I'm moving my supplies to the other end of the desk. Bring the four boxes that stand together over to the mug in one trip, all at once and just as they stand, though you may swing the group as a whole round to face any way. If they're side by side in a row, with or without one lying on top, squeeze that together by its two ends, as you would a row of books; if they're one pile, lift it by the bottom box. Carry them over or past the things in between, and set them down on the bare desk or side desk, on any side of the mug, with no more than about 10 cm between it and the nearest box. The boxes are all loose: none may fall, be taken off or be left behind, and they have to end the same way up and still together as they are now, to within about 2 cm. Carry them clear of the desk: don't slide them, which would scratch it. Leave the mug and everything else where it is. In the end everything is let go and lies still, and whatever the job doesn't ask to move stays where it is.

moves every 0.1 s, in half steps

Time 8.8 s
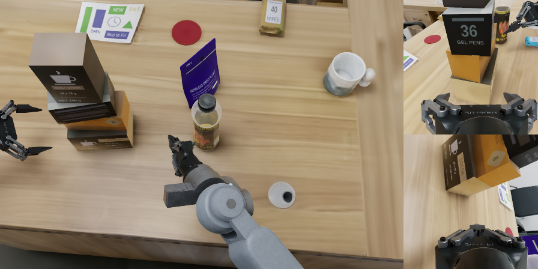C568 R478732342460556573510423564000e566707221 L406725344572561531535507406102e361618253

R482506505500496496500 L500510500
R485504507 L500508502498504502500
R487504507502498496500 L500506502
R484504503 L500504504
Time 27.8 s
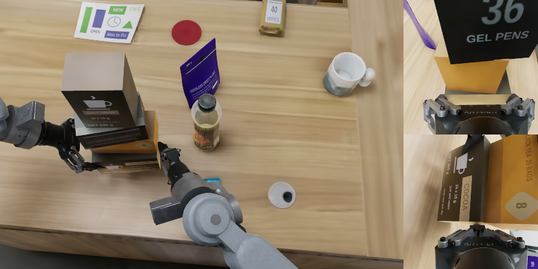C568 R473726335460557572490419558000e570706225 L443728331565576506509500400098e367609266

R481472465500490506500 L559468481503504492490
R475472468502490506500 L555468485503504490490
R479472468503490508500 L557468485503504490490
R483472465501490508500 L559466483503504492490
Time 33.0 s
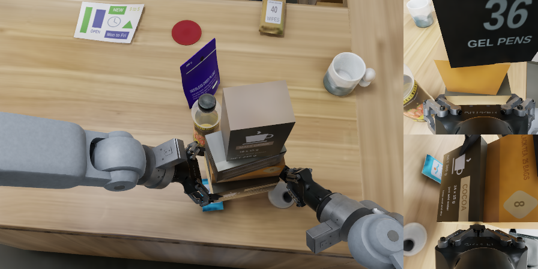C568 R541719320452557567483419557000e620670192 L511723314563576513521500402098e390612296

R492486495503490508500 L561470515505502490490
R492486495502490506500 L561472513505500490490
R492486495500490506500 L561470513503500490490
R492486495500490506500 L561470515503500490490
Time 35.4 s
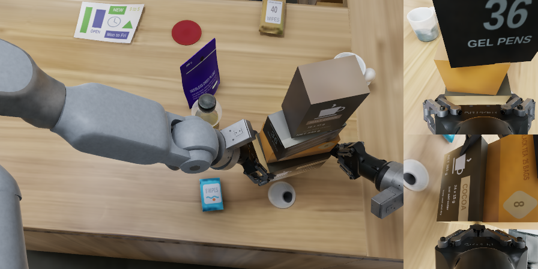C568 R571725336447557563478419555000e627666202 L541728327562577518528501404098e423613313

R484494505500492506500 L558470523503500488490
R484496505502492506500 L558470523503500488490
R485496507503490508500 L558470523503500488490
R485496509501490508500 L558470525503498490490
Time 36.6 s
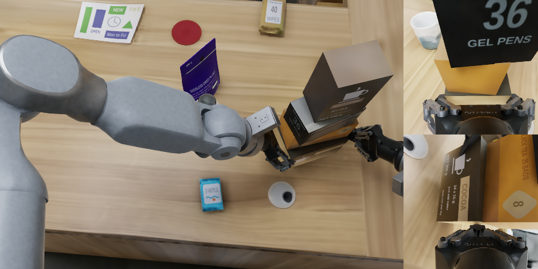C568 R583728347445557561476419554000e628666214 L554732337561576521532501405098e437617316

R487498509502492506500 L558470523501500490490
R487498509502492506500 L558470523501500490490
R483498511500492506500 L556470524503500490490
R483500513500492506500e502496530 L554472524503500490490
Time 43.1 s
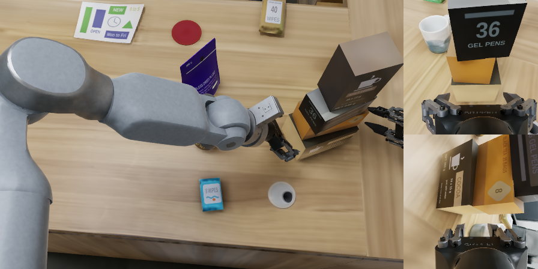C568 R604729355441556558476419553043e637648231 L556730343562575523535500406101e438618316

R516474497 L486476495
R510482499 L490486497
R506490502 L496496498
R502496502
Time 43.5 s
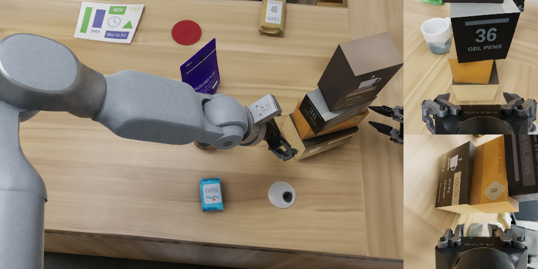C568 R605727354441556558475419553043e638646230 L555728343562575523534500406101e436616316

R504496502
R504496502
R504496502
R504496502
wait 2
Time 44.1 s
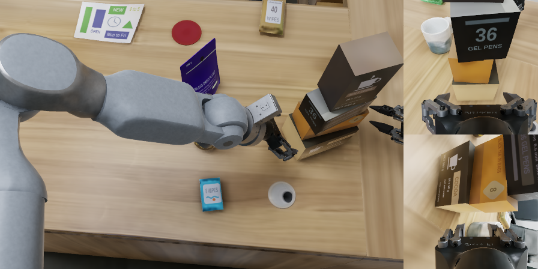C568 R605726354441556558475419553043e638646230 L555728343562575523535500406101e436616316

hold
hold
hold
hold
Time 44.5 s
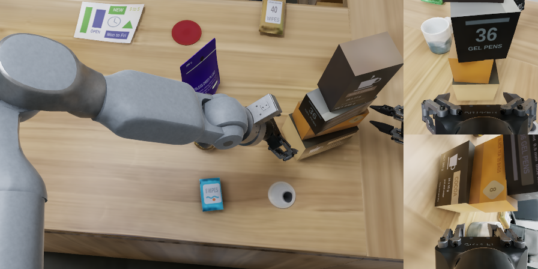C568 R605726354441556559475419553043e638646230 L555728343562575523535500406101e436616316

hold
hold
hold
hold
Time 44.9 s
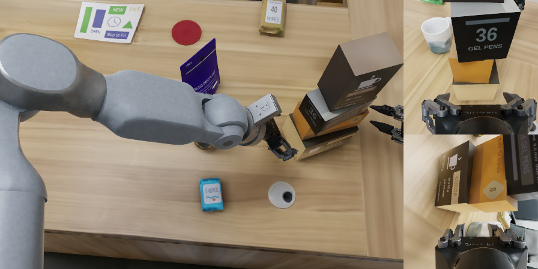C568 R605726354441556559475419553043e638646230 L555728343562575523535500406101e436616316

hold
hold
hold
hold
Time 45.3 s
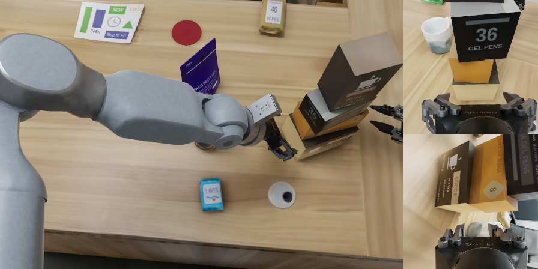C568 R605726354441556559475419553043e638646230 L555728343562575523535500406101e436616316

done
